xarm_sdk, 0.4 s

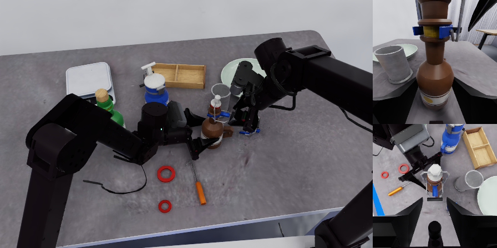R 331 -153 144, 22 46 -86, 91 -42 1, 53. L 353 -101 54, 18 -96 -23, -98 -18 -1, 62. Camera -117 14 717, 60 -6 -80, -10 -100 0
right.set_servo_cartesian([331.4, -153.2, 144.3, 179.6, -30.3, 65.4])
right.set_gripper_position(510)
left.set_servo_cartesian([353.0, -101.4, 53.6, -178.4, -76.6, -81.1])
left.set_gripper_position(600)

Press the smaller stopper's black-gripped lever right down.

right.set_servo_cartesian([332.5, -151.4, 139.0, 180.3, -29.9, 65.1])
right.set_gripper_position(375)
left.set_servo_cartesian([352.9, -101.5, 53.7, -178.4, -76.7, -81.0])
left.set_gripper_position(200)
